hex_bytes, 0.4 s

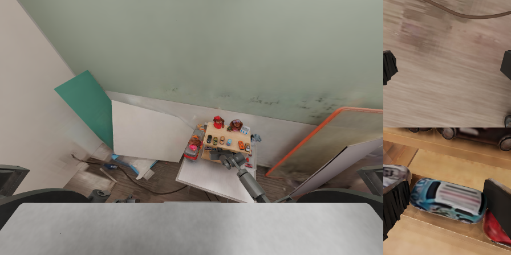R 210 938 529, -2 67 74, 100 0 3, 65. L -528 1279 201, 1 98 21, 100 -1 0, 96. Base. Camera 1006, 0 77 64, 100 0 0

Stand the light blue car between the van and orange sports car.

8287FC7AA801804806595800800800800800800020800800800
